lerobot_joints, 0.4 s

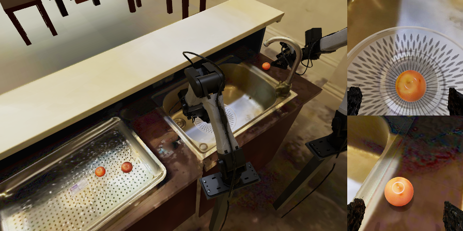R joints -18 117 70 -4 -43 -39, 487 -271 66, 65 49 -58, 59 -80 -2, 77. L joints 3 139 64 4 49 64, 409 121 -91, 25 -75 -62, -95 -33 1, 81. Camera -278 487 814, 62 -15 -77, -31 -95 -6
{"right_j1.pos": -18.3, "right_j2.pos": 117.1, "right_j3.pos": 69.9, "right_j4.pos": -4.1, "right_j5.pos": -42.6, "right_j6.pos": -38.8, "right_grip.pos": 81, "left_j1.pos": 2.7, "left_j2.pos": 138.9, "left_j3.pos": 64.3, "left_j4.pos": 4.2, "left_j5.pos": 48.6, "left_j6.pos": 64.3, "left_grip.pos": 86}

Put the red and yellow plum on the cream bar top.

{"right_j1.pos": -18.3, "right_j2.pos": 117.1, "right_j3.pos": 69.7, "right_j4.pos": -4.2, "right_j5.pos": -42.4, "right_j6.pos": -38.9, "right_grip.pos": 81, "left_j1.pos": 2.0, "left_j2.pos": 140.8, "left_j3.pos": 66.1, "left_j4.pos": 4.4, "left_j5.pos": 51.3, "left_j6.pos": 64.5, "left_grip.pos": 86}
